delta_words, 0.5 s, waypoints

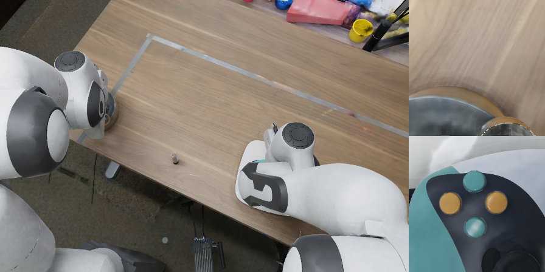R 205 969 269, 0 100 0, 15 0 -99, 67. L -309 944 441, 0 100 0, 4 0 -100, 16. Camera 1010, 0 93 36, 100 0 0

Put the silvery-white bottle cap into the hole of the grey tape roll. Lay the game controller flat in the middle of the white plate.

R right 0 tipaway 0 close 10 L down 4 away 1 tipaway 0 open 1
